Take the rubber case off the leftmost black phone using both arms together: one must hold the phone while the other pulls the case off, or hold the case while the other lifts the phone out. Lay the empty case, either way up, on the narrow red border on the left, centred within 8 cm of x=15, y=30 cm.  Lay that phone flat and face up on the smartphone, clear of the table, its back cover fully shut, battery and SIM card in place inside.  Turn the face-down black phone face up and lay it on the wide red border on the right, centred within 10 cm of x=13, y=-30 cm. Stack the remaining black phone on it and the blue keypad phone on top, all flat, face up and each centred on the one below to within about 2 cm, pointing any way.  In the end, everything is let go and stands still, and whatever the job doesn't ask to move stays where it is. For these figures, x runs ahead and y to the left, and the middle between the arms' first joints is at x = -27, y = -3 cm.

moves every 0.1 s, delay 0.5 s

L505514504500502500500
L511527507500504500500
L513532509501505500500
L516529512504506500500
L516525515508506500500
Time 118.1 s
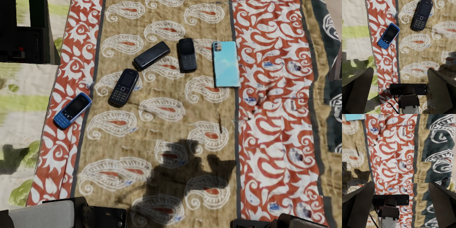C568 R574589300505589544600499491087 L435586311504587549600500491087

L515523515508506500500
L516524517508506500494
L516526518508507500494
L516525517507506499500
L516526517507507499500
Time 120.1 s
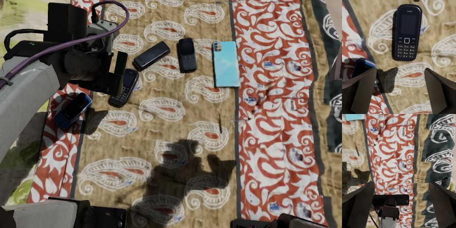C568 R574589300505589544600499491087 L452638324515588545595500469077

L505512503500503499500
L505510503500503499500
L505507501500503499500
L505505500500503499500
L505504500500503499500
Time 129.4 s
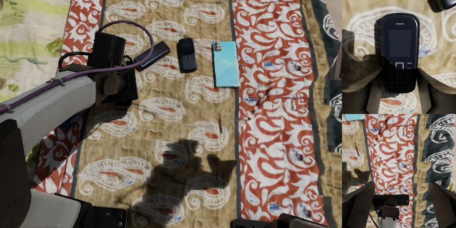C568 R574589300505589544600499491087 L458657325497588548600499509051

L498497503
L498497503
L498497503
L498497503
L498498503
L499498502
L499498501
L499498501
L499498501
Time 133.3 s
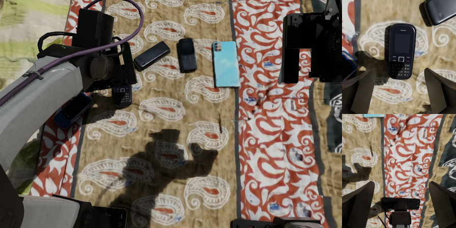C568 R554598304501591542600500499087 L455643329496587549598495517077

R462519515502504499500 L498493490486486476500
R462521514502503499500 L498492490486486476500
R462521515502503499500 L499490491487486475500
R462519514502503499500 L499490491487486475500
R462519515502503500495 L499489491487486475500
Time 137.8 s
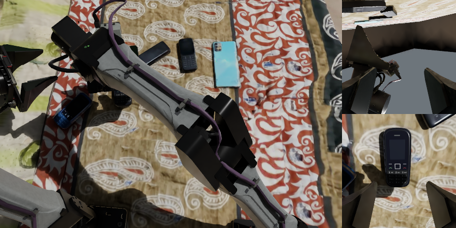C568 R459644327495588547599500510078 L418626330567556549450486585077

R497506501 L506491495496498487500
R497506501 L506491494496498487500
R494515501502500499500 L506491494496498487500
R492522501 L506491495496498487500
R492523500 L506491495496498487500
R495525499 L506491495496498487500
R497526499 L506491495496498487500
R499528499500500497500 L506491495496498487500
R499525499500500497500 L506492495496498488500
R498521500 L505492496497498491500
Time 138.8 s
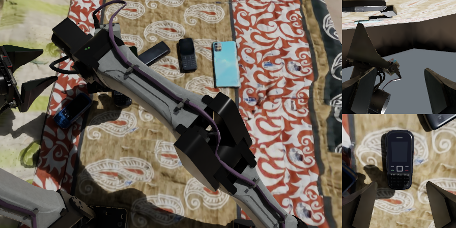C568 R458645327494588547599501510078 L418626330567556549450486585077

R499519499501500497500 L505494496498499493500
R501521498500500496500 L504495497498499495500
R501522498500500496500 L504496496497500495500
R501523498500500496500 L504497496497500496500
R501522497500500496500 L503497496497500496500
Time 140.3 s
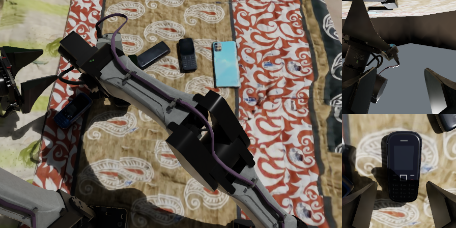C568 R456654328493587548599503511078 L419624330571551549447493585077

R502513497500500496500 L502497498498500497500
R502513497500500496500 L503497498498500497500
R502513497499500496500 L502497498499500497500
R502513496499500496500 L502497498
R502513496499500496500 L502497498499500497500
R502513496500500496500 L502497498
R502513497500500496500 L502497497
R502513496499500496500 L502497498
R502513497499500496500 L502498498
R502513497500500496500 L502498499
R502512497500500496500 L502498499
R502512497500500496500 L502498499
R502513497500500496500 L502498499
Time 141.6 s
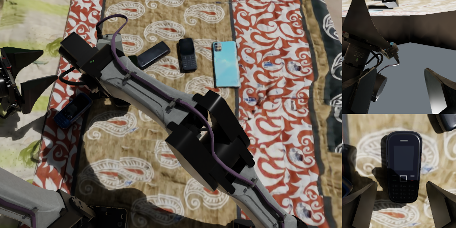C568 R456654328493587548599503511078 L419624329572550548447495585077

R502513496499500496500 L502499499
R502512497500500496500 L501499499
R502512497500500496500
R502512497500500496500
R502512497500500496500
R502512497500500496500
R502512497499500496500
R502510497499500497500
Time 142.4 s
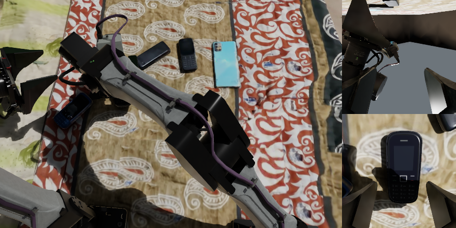C568 R456654328493587548599503511078 L419624329572549548447495584077

R502506498
R502501499
hold
hold
hold
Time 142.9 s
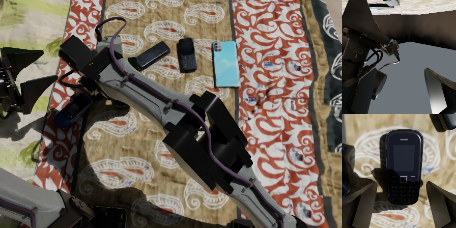C568 R456657327494587548599500511078 L420624329573549548447496585077

R501499500500500500460
R501499500500500500460
R501499500500500500460
R500499499500500500460
R500499499500500500460
R500499499500500500460
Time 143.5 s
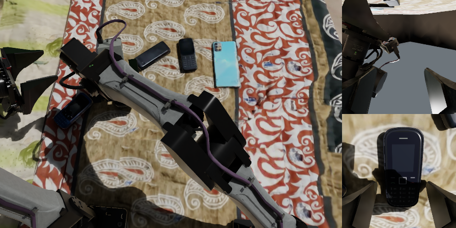C568 R457658327495588548599499511070 L420624329573549548447496585077

R502488497 L507492501500502501500
R504478495 L514485502500505501500
R507464492499501501490 L518480502500507501500
R510450489498502502490 L522477502500508501500
R511443489498502502490 L520480500500507501500
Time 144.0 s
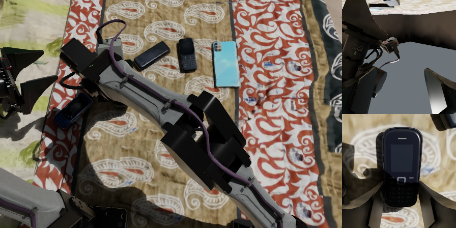C568 R457658327496588548599499511052 L420624329573549548447496585077

R511439491495507507490 L521480498500507501500
R510437495492511512490 L523478498500508501500
R512442496489515516490 L527478498501510502500
R516448495485517517490 L529480498501511502500
R520455495483518517490 L531487496501511502500
R517455493482518518490 L531492495500512502500
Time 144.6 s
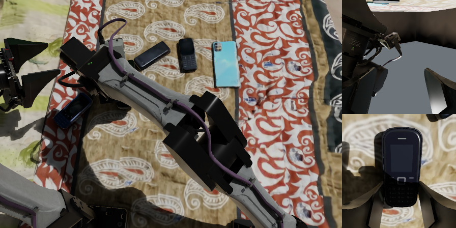C568 R460655325500589545599496510052 L424619330576549543453497588077

R514457490482518518490 L531497495500512502500
R512458488481518518490 L531499495501512502500
R512459488481518518490 L531502494501512502500
R512460489480518518490 L530504494500513502500
R512462488480518518490 L530507493499513502500
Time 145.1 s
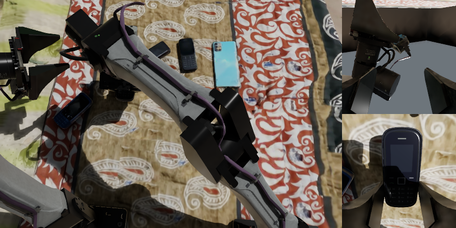C568 R463645325495594533599508492052 L434613331581548534463497593077

R512463488479518518490 L529508492499513502500
R511465486479518518490 L528511492499512502500
R510462487479518519490 L526513491500511503500
R510460487480518519490 L524519491499511503500
R510457485480518520490 L522525490499510503500
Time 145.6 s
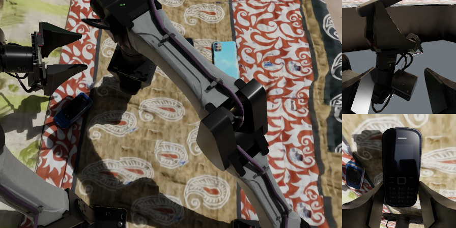C568 R469637326485597518593520468052 L446613330585548522478495597077

R511455484480518520490 L520532490499510503500
R510451485480518520490 L519536490500509503500
R509449487481518521490 L518536492502509504500
R509449486481518521490 L518536492502509504500
R509450485480518521490 L518532493503509504500
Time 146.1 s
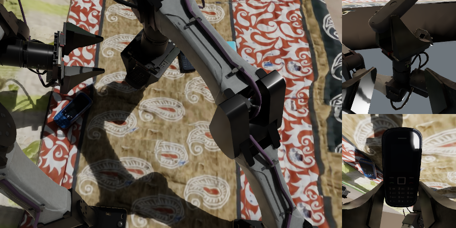C568 R474634326473596501579523443052 L456615329588547510491495599077

R508449487481518521490 L518530493503508504500
R507448489482518522490 L519524493503507504500
R507448490482519522490 L520520494503505504500
R506447493483519523490 L521515495502504504500
R506446495484519523490 L521510496501502503500
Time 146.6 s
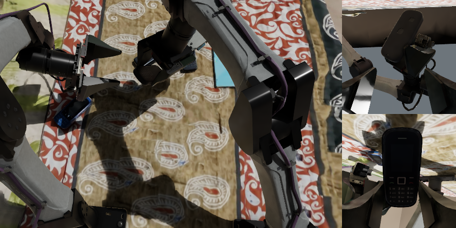C568 R480630325458590489561519423052 L464624326589546500501498600077

R502450496489514520490 L515506498502501503500
R501455496490513519490 L512502499502500503500
R501459496491513519490 L512498499503499502500
R501462496493510517490 L510497499503499502500
R501465499496507515490 L509495498504500502500
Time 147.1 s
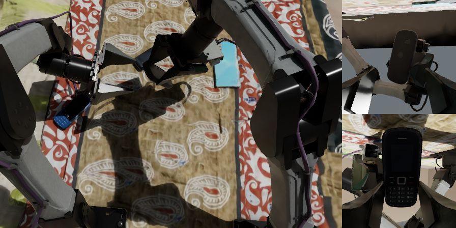C568 R485624323443580481539506408052 L471631324588547494508497600077

R498467500500505513490 L506493500505500502500
R498471497500503512490 L505494499505500501500
R499473497500503511490 L505493499505500501500
R499472498501503511490 L506493498505500501500
R499472497501502511490 L506493498504500501500
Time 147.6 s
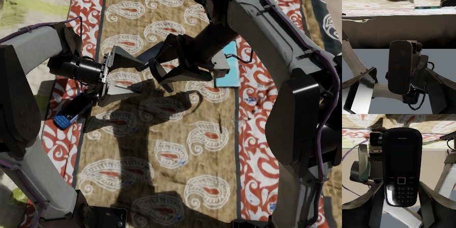C568 R487622322433571480525497403052 L475633323587548493508500600077

R499469497501502511490 L505493497504500501500
R499465498501502511490 L505493498504500501500
R499464498501502511490 L504493498505500501500
R499464497501502511490 L504493498505501501500
R499464497501502511490 L504493498505501501500
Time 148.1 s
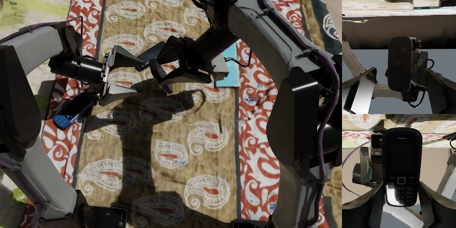C568 R487625322431570481524496403052 L476633324587548493508499600077

R499464497500502511490 L504493498505501501500
R500464496500502510490 L504493498505500501500
R500464496500502510490 L504493498504500501500
R500465496500502510490 L504493498505501501500
R500464496500502510490 L504493498505501501500
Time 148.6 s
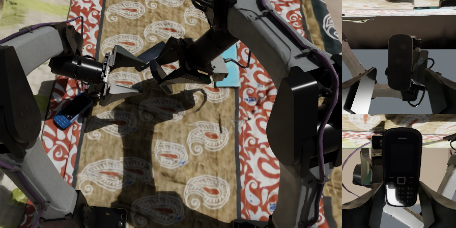C568 R487626323431570481524497403052 L476633324587549493508500600077

R500464496500502510490 L504494498505501501500
R500465496500502510490 L504493498504501501500
R500465496500502510490 L504493498504501501500
R500500500500500500490 L500500500500500500500
hold
R500498500
R500494499498501503490
R499492498498501504490
R499492497497501504490
R499491497497501505490
R498489498497501505490 L502498499501500500500
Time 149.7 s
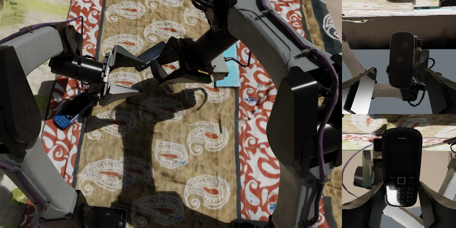C568 R487627323433572483523499403052 L476633324587549494508500600077

R498489497497500505490 L504495498503500501500
R498488497497500505490 L505493498504500501500
R498488498497501505490 L504493498505500501500
R498488498497501505490 L504494498505500501500
R498488498497501505490 L503494498505500501500
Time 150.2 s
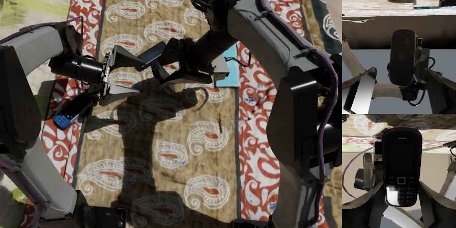C568 R488628324434573483523499403052 L476633324587549494508500600077

R498488497497500505490 L503494498504500501500
R498488498497501505490 L503494498504500501500
R498488498497501505490 L502494498504500501500
R498488498497500505490 L502494498504500501500
R498488497497500505490 L502494498504500501500
R498488498497501505490 L502494498504500501500
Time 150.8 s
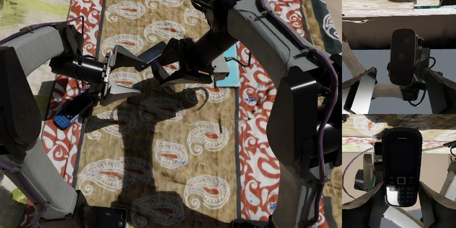C568 R488628324434573483523499403052 L476633324587549494508499600077

R498488498497501505490 L502494498504500501500
R498488498497500505490 L502495499504500501500
R498488497497500505490 L502498500
R498488498497500505490
R498488498497501505490 L500503500
R498488498497501505490 L500503500
R498488497497501505490 L500502500
R498488497497500505490 L500502500
R498488498497500505490 L500502500
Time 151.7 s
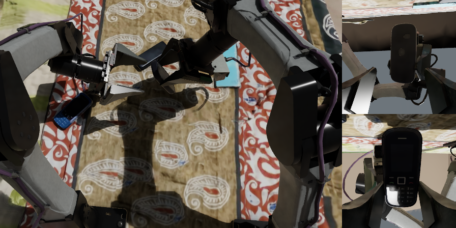C568 R488628324434573483523499403052 L477630323587549495508495600077

R498488498497501505490 L500502500
R498488498497501505490 L500502500
R498488497497500505490 L500502500
R498486498497501508490
R498483498497502513490
R499481498497502515490
R498479497497502515490
R498473500499502513490
R498472500500502512490
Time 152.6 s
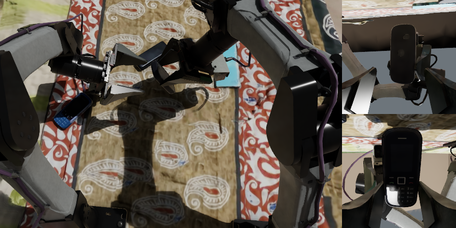C568 R488628324434573483523499403051 L477631323587549496508495600077

R498472500499502511490
R499473499499502511490
R499472499499502510490
R499472499499502510490
R499472499499502510490
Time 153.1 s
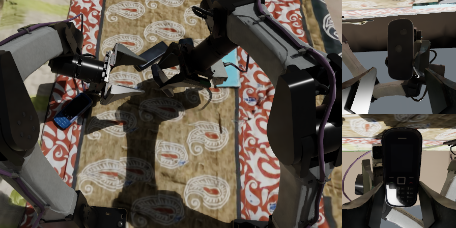C568 R487631323431570482523498403051 L477631323587549496508495600077

R499472499499502510490
R499472498498502510490
R500472498498502510490
R500472498498502510490
R500472498498502510490
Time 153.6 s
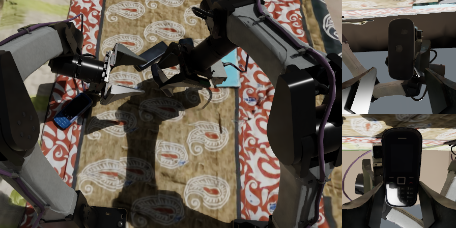C568 R487631323430570482523499403051 L477631323587549496508495600077

R500472498498502510490
R500500500500500500490
R500500500500500500490
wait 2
R499498499
R498498499
R498494499499500503490
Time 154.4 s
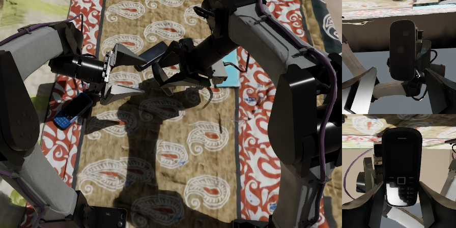C568 R488630324430569483523499403051 L477631323587550496508495600077

R499485498499501507490
R499481498498501510490
R498481497498501509490
R498481499500501508490
R497483498500500507490
R497483498500500506490
R497483499501500506490
R498483499501500506490
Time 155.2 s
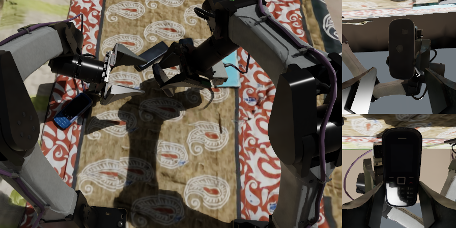C568 R488631323429568482522498403051 L477631323587550496508495600077

R498483499501500506490
R498483499501500506490
R498484499501500506490
R498484499501500506490
R498485499501500505490
R499486499501500504490
R499487499501500504490
R499487499501500503490
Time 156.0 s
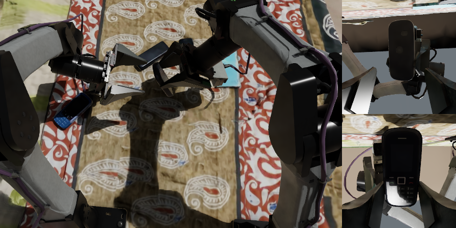C568 R488630323427566482522498402051 L477631323587550496508495600077

R499487499501500503490
R499487499501500503490
R499487499501500503490
R499487499501500503490
R499488499501500503490
R499491499
R500495500
R500498500
hold
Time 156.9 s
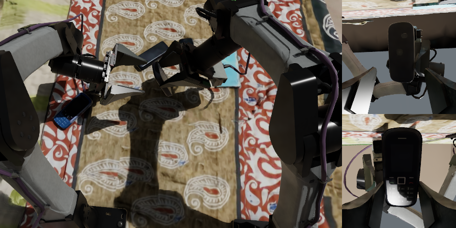C568 R487629323426565482522498402051 L477631323587550496508495600077

hold
R500494499
R499486498
R499482498
R499483498
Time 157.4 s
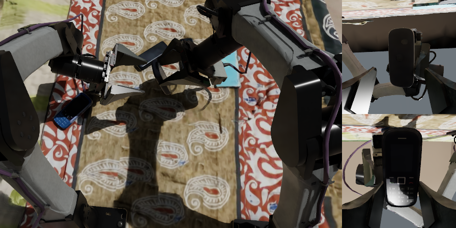C568 R487626323425564483522499402051 L477631323587550496508495600077

R499487498
R499492497
R499495498
R499495499
R499495499
R499495499
R499496499
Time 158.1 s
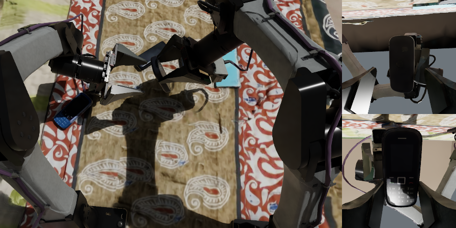C568 R487623323424563483522500402051 L477631323587550496508495600077

R499496499
R499495499
R499495499
R499495499
R499496499
R499496499
R499496499
R499496499
R499492499
R499486498
R499482498
R499485498
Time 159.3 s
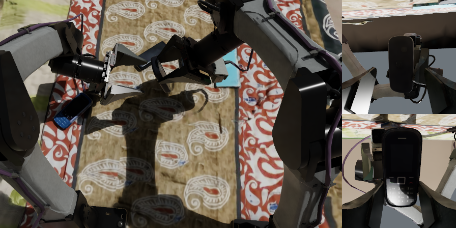C568 R487623323425563483522500402051 L477631323587550496508495600077

R499491497
R499496497
R499498498
R499498498
R499498498
R499498498
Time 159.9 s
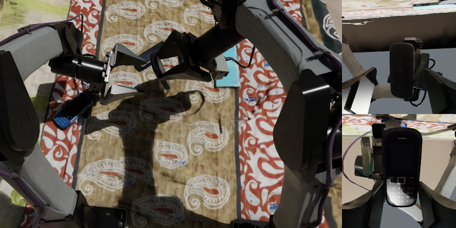C568 R487619323424563483522501402051 L477631323587550496508495600077

R499498498
R499498498
R499498498
R499498498
R499498499
R499498499
R499498500
R499498500
R499498501
R499493501 L506500499500500499500
